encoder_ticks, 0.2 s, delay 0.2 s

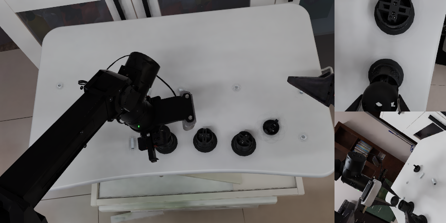R joints 4 96 46 65 -72 71, 357 -124 179, 28 96 4, 49 -11 -86, 49. L joints -24 91 80 -61 9 57, 297 145 73, 6 -23 -97, -98 -18 -2, 35. Camera 0 11 849, 40 14 -90, 5 -99 -13
2094,3145,2571,2792,1225,2856,49,1780,3085,2962,1353,2148,2700,35

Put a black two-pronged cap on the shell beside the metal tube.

2094,3145,2571,2792,1225,2856,50,1776,3091,2946,1371,2140,2689,0
